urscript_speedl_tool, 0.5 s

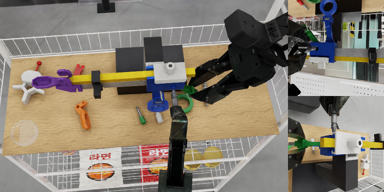R 107 638 317, -66 75 -7, -10 1 100, 18. L 64 585 239, 11 1 99, -2 -100 1, 21. Camera 774, 0 90 43, 100 0 0

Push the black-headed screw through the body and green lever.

speedl(in_tool([0.006, 0.001, -0.008, 0.00, 0.00, 0.00]), a=5) # right
rq_move(255) # right
speedl(in_tool([0.000, 0.000, 0.000, 0.00, 0.00, 0.00]), a=5) # left
rq_move(255) # left
